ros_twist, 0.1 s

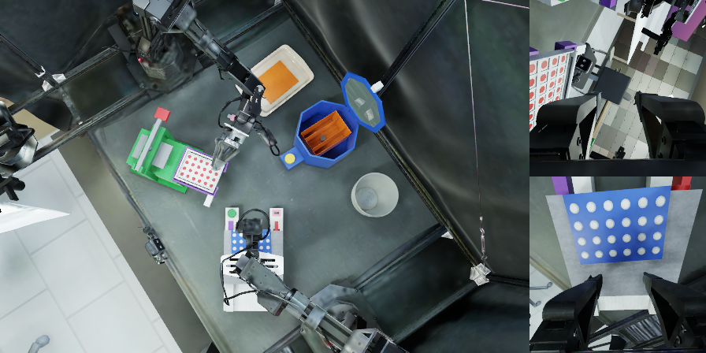R -108 -198 141, 0 3 -100, 82 -57 -2, 50. L -45 70 187, -84 -49 -23, 0 -41 91, 36. Camera -63 -163 1283, 10 12 -99, 83 -56 1

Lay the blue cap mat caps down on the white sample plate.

right_twist: {linear: {x: 0.001, y: 0.000, z: -0.005}, angular: {x: 0.00, y: 0.00, z: 0.00}}
right_gripper: {position: 0.050}
left_twist: {linear: {x: 0.020, y: -0.098, z: -0.034}, angular: {x: -0.39, y: -0.13, z: 0.36}}
left_gripper: {position: 0.036}
